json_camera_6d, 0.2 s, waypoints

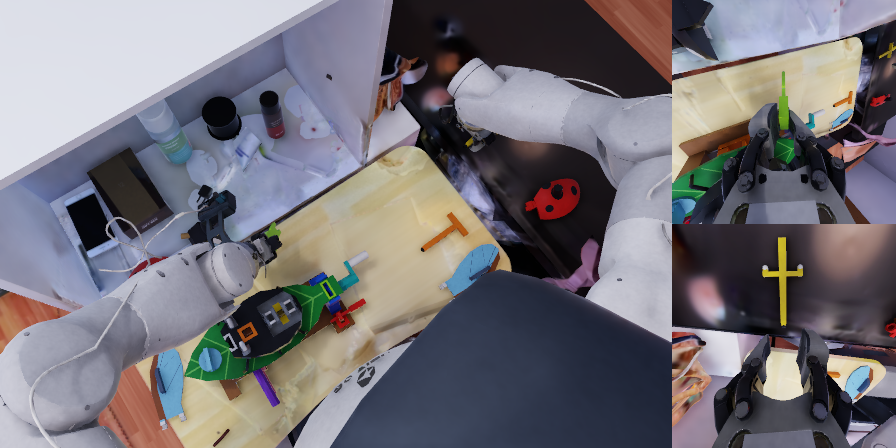R 297 -194 1202, 18 13 97, 67 71 -22, 37. L -125 38 1033, 22 -18 96, 84 -45 -29, 11. Camera 1150, 0 -30 -95
{"right": {"position": [0.297, -0.194, 1.202], "rotation": [0.717, -0.696, -0.041, 0.673, 0.706, -0.221], "gripper": 0.037}, "left": {"position": [-0.125, 0.038, 1.033], "rotation": [-0.487, -0.872, -0.054, 0.844, -0.454, -0.286], "gripper": 0.011}}

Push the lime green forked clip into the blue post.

{"right": {"position": [0.300, -0.195, 1.213], "rotation": [0.710, -0.704, -0.037, 0.682, 0.699, -0.216], "gripper": 0.036}, "left": {"position": [-0.125, 0.037, 1.032], "rotation": [-0.486, -0.872, -0.054, 0.844, -0.453, -0.286], "gripper": 0.000}}
